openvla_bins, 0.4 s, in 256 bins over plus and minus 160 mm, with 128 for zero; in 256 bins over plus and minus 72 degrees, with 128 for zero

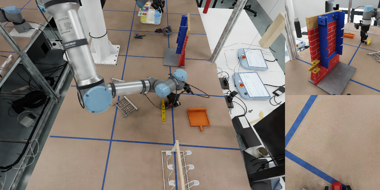R 209 69 1120, 0 59 81, 47 71 -52, 31. L 166 -741 1376, 36 93 -4, -91 34 -26, 21. Camera 972, 1 -58 -82

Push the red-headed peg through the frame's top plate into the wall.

128 128 126 128 128 128 0 128 128 128 128 128 128 60
